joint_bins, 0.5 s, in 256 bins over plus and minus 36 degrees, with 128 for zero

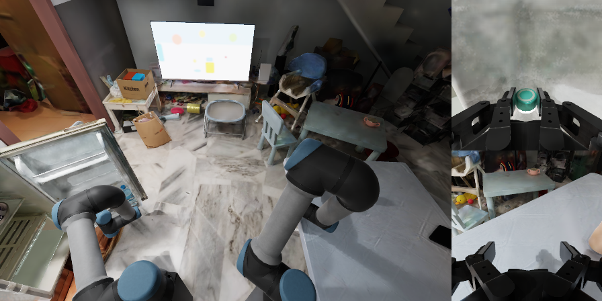R joints -214 -58 133 -224 -96 3, 550 -489 839, 66 -56 -50, -65 -76 1, 85. L joints -141 0 76 -234 -66 -9, 445 909 510, 40 84 -36, 90 -43 -1, 27. Camera -115 -9 1678, 69 2 -72, 5 -100 3

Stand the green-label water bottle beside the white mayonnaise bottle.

101 121 132 128 112 138 255 128 128 128 128 128 128 1
